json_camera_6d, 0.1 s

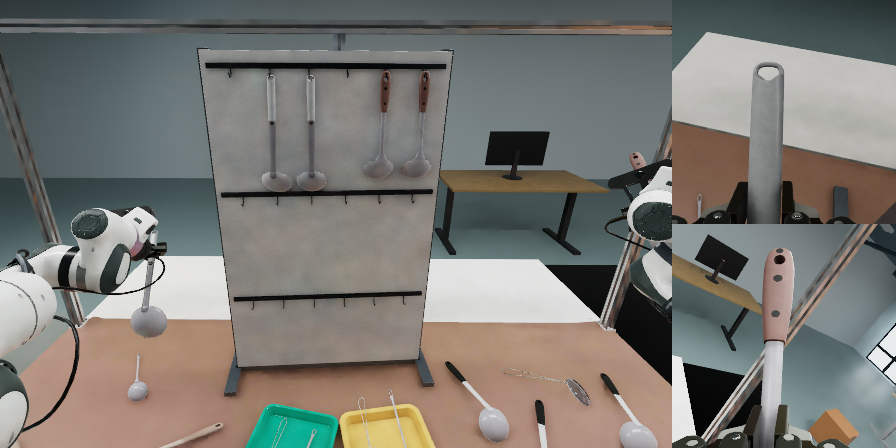R 787 -57 921, 64 -16 76, 68 -34 -65, 13. L -544 94 1103, -11 27 96, 98 -13 15, 25. Camera 1057, 0 -92 -38
{"right": {"position": [0.787, -0.057, 0.921], "rotation": [-0.356, -0.928, 0.108, 0.684, -0.338, -0.646], "gripper": 0.013}, "left": {"position": [-0.544, 0.094, 1.103], "rotation": [-0.164, -0.955, 0.248, 0.980, -0.129, 0.153], "gripper": 0.025}}

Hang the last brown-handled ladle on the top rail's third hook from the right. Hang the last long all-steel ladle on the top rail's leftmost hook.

{"right": {"position": [0.797, -0.081, 0.894], "rotation": [-0.361, -0.929, 0.086, 0.645, -0.315, -0.696], "gripper": 0.000}, "left": {"position": [-0.544, 0.090, 1.099], "rotation": [-0.157, -0.962, 0.224, 0.980, -0.125, 0.152], "gripper": 0.000}}
